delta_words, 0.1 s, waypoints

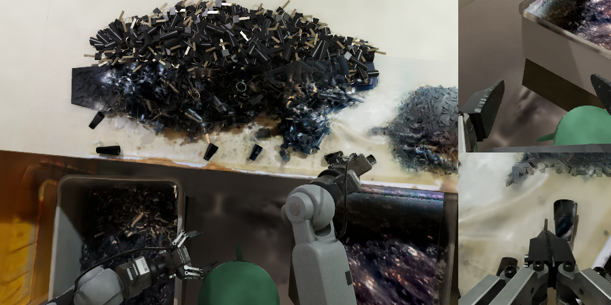R 350 917 112, 60 70 39, 54 0 -84, 2. L -42 949 -118, 76 61 24, 44 -21 -87, 79. Camera 947, 1 99 14, 100 -1 0

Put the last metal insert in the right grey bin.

R left 1 up 9 tipaway 0 close 2 L left 15 up 4 away 13 tipaway 0 open 1
